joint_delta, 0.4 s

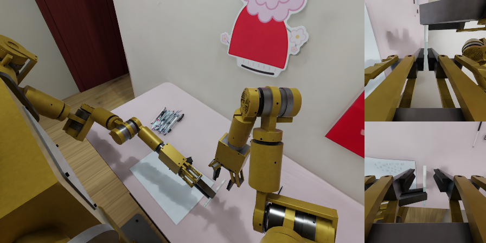R joints -35 81 71 -93 33 142 40, 389 -213 112, 0 0 -100, 11 -99 0, 45. L joints 55 92 -24 -81 -38 23 -83, 325 -209 104, 11 -96 -24, 2 -24 97, 8. Camera 71 -339 764, 46 49 -74, 73 -69 0

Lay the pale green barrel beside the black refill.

R509488476507538487530455 L509504494498514506495492
